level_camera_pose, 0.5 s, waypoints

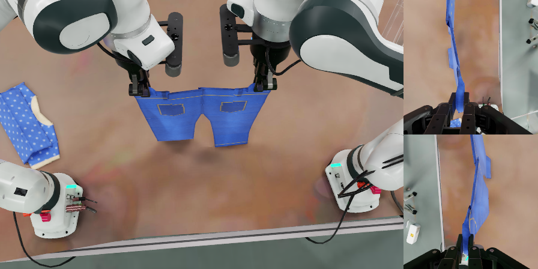R 122 670 301, -2 98 -19, -5 18 98, 12. L -130 670 292, 0 98 -18, 0 -18 -98, 12. Camera 1202, -1 96 27, 100 1 0
R530667325498598481495518598012 L467668323500598482500482402012

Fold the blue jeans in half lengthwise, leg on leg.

R540663304502598482491518598000 L478664298501599483510483402000
